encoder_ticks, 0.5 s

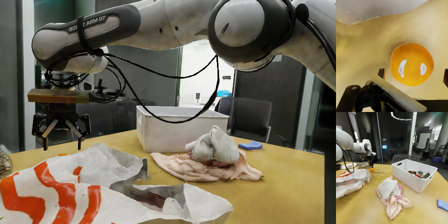R joints 17 49 2 -56 -3 105 49, 731 241 75, -2 0 -100, 50 86 -1, 82. Camera 98 476 292, 68 -72 -14, -72 -69 7
2240,2609,2074,1406,2017,3242,2603,82

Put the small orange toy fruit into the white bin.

2238,2625,2072,1356,2015,3318,2605,82
